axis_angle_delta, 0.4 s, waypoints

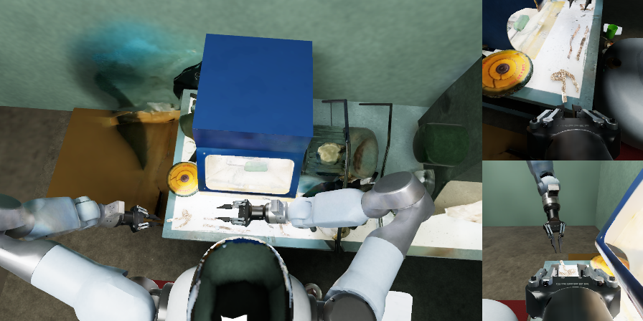R 314 89 121, 0 95 -31, 100 -1 -1, 34. L 286 310 39, 14 -61 -78, -97 -23 0, 16. Camera 17 8 1299, 39 1 -92, 7 -100 2

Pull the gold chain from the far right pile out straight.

right position: 0.0 0.0 0.0; rotation: 0.41 -0.05 -0.91 0.1; gripper: 3.4
left position: 0.8 -0.5 0.6; rotation: -0.79 -0.54 0.29 1.3; gripper: 1.6
